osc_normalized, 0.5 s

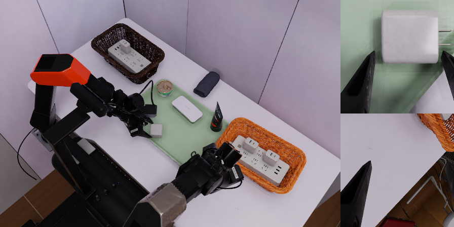R 240 -378 159, 54 -20 -82, 68 -47 56, 70. L 248 -4 31, 41 -47 -78, -76 -65 0, 62. Camera -163 -492 1115, 40 37 -84, 68 -74 0

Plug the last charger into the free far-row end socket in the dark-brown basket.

[0.000, 0.000, 0.000, 0.000, 0.000, 0.000, -0.50, -0.004, -0.007, 0.017, -0.013, -0.011, -0.003, 0.89]
